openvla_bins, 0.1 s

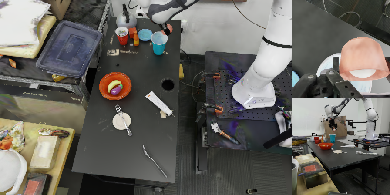R 109 -373 1171, 42 26 87, 39 81 -44, 58. Camera 1064, -1 -46 -89

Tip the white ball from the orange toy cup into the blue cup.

128 129 130 133 140 122 55
